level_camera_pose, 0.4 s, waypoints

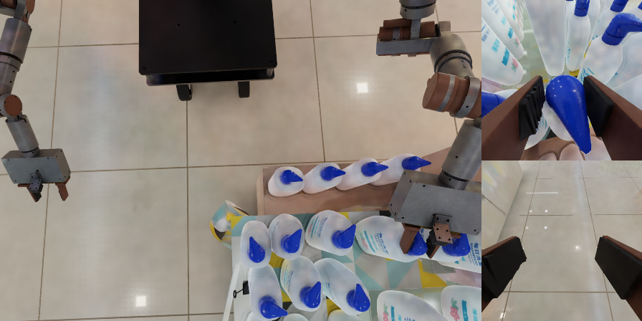R -559 955 79, 3 69 -72, -100 0 -4, 72. L 334 631 -44, -13 63 -76, -98 0 17, 37. Base. Camera 861, 0 98 19, 100 0 0
R360739270503569428400500496072 L584658239487563424402500517037 B500500500

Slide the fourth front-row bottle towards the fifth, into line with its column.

L584658239487564424401500517051
